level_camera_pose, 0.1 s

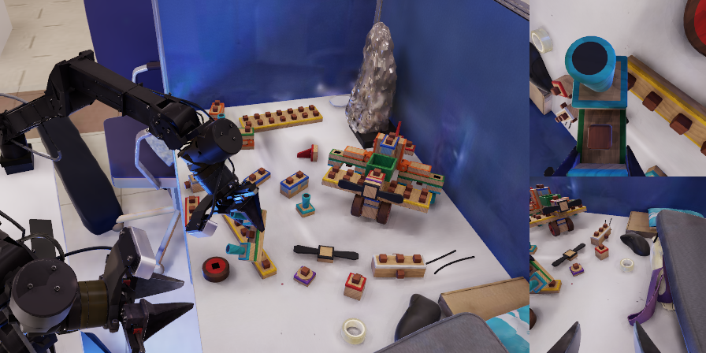R -113 543 419, 87 32 38, 40 -3 -91, 38. L -15 645 658, 60 75 -28, -53 63 56, 31. Camera 740, 0 63 78, 100 0 0
R472636355587532538540497409038 L496661415560575472447563556031

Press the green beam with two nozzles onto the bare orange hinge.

L496660410564572473462560570000
